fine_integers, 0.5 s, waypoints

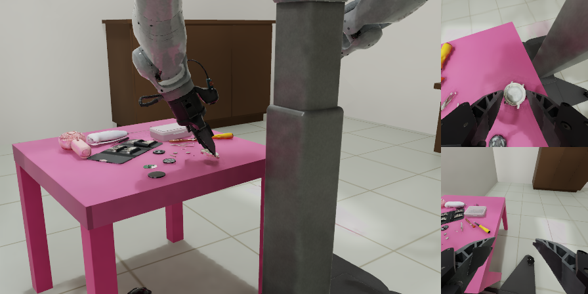R 244 -199 165, 78 13 -61, 16 -99 0, 79. L 187 109 31, -6 -45 -89, -97 23 -4, 41. Camera -669 613 323, 81 -51 -28, -53 -85 0
24444,-19867,16533,-27452,-2190,-13581,7880,18704,10861,3100,17093,-21751,4568,4080

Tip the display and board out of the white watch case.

24444,-19867,16533,-27452,-2190,-13581,7880,18580,9802,2262,16417,-20097,5719,3424
